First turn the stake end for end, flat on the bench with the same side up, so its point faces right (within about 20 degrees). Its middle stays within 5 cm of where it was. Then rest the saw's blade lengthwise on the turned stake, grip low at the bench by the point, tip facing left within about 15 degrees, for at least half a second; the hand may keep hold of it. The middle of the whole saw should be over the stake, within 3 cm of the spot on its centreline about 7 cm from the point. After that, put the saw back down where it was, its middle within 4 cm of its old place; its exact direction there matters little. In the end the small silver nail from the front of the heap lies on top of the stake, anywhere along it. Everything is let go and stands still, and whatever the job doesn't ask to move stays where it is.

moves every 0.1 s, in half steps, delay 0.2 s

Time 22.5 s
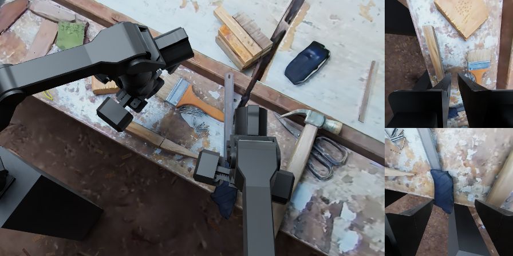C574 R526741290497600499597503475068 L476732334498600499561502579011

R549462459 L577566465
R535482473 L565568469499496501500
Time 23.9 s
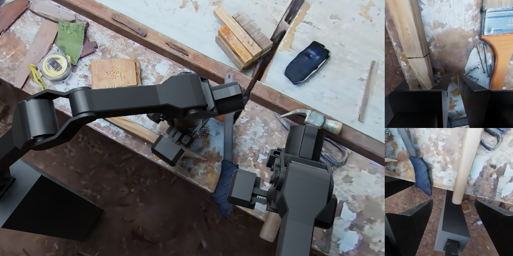C574 R539730279497600500597503476068 L497756324497600498557503582011

L492498500500504500500
L492500500
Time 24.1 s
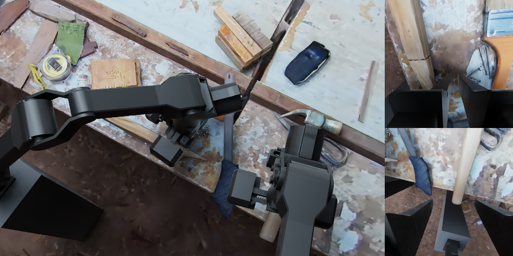C574 R539730279497600500597503476068 L496756323497600498557503582011

L492502500500504497500
L490502498
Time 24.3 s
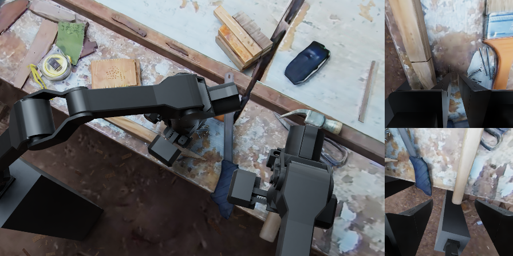C574 R539730279497600500597503476068 L495756323497600498558503581011

L490502498500504500500
L494500500
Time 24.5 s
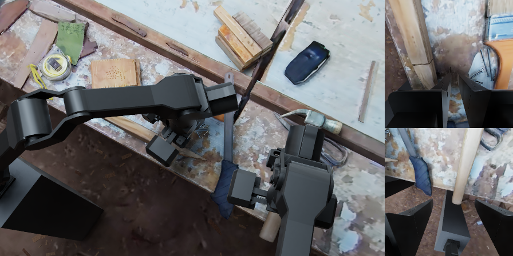C574 R539730279497600500597503476068 L494756323498600498559503581011

L494500500
L493500498500502500500
